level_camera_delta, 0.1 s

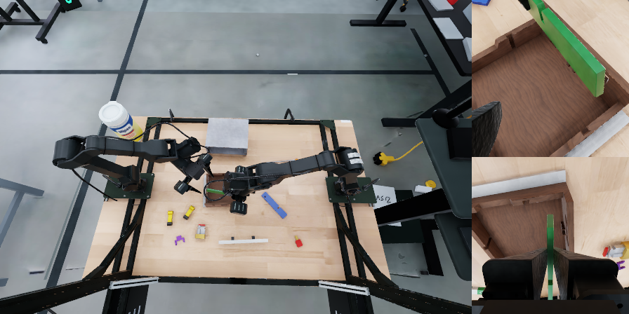R -11 822 193, -43 90 -3, -11 -9 -99, 6. L -128 805 234, 58 71 -41, -57 0 -82, 79. Camera 920, 0 92 40, 100 0 0

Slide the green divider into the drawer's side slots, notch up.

R496511506503495494494 L498509504494500493501
